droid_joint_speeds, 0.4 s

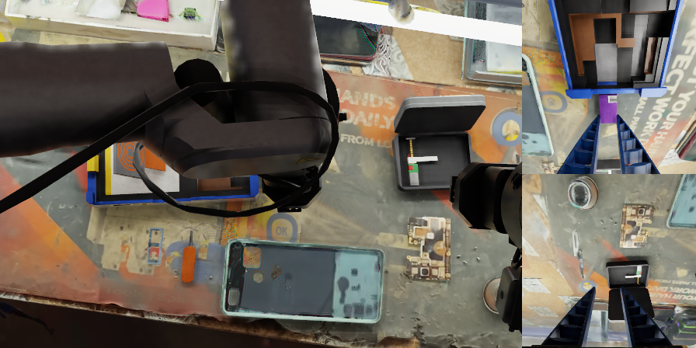R joints -90 -87 66 -126 88 -80 -32, 368 -215 88, 26 3 -97, -11 99 0, 33. L joints -111 36 -89 -87 -72 -70 97, 375 -30 19, 1 -7 -100, 98 19 0, 20. Camera 206 -12 789, 19 3 -98, 14 -99 0

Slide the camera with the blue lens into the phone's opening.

[0.00, 0.00, 0.00, 0.00, 0.00, 0.00, 0.00, 0.66, 0.02, 0.12, -0.01, -0.14, -0.02, 0.02, -0.01, 0.93]
